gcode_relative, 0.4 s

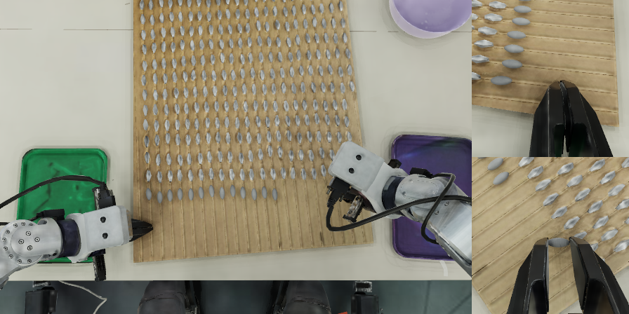R 266 -144 37, 27 50 -83, 87 -49 -1, 18. L 196 136 16, 16 -75 -64, -98 -19 -2, 0. Camera 146 12 721, 22 -1 -98, 2 -100 1

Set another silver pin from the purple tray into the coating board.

T1 G91 G1 X-4.9 Y30.0 Z-1.8 A4.1 B-1.8 C15.6 S10.7
T2 G91 G1 X0.0 Y0.0 Z0.0 A0.0 B0.0 C0.3 S0.0
